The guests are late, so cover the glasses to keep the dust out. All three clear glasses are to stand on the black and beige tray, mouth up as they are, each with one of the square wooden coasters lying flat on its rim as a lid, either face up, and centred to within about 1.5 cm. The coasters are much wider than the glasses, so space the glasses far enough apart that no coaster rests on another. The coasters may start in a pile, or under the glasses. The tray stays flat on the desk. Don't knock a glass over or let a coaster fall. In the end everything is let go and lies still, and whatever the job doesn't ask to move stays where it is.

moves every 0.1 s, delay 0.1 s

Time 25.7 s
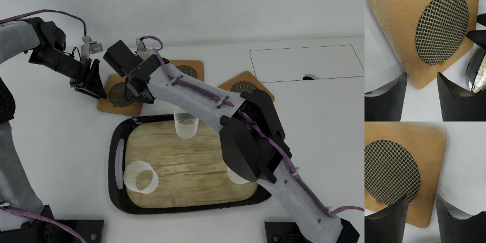C567 R464638328476584548596528499038 L435637329563578499573441465042

R495502496499498502500 L513502497511508493500
R495502496498498502500 L514502497511508493500
R496502496498498502500 L514501497511507492500
R496501496498498502500 L515501497512508492500
R496501496498498502500 L515501497512508492500
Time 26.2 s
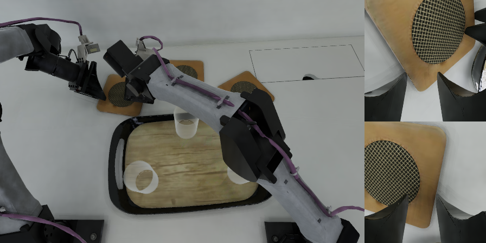C567 R464638328476584549596528499038 L435636328566575507570443456042

R497501496498498502500 L516500497512508492500
R497501496498498502500 L516500497512508492500
R497501496498498502500 L517500497511505493500
R497501496498498502500 L517499498509503493500
R497501496498498502500 L517499499506500494500
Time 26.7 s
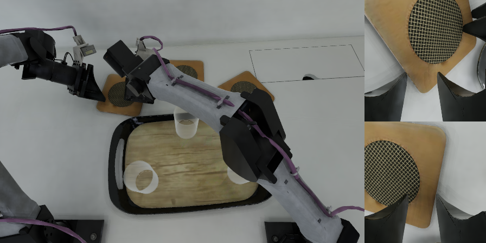C567 R464638328476584549596528499038 L435636328568572516567448447042

R497501496498498502500 L516499498503496493500
R497501496498498502500 L516499497500493494500
R497501496498498502500 L516498496498491494500
R497501496498498502500 L515498495497490494500
R497501496498498502500 L515498494496489494500
